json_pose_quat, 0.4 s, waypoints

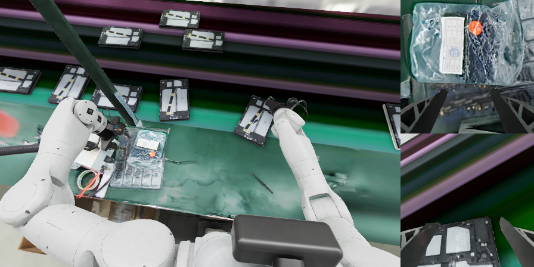R 630 -220 70, 76 -12 -64, -40 -86 -32, 81. L 359 452 80, -3 -31 -95, -100 9 0, 61. Camera 88 104 900, 39 3 -92, 10 -99 0
{"right": {"position": [0.630, -0.220, 0.070], "rotation": [0.058, -0.867, 0.261, -0.421], "gripper": 0.081}, "left": {"position": [0.359, 0.452, 0.080], "rotation": [0.118, 0.666, -0.729, 0.107], "gripper": 0.061}}

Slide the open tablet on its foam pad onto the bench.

{"right": {"position": [0.627, -0.221, 0.053], "rotation": [0.055, -0.867, 0.262, -0.421], "gripper": 0.082}, "left": {"position": [0.365, 0.436, 0.083], "rotation": [0.102, 0.696, -0.698, 0.134], "gripper": 0.060}}
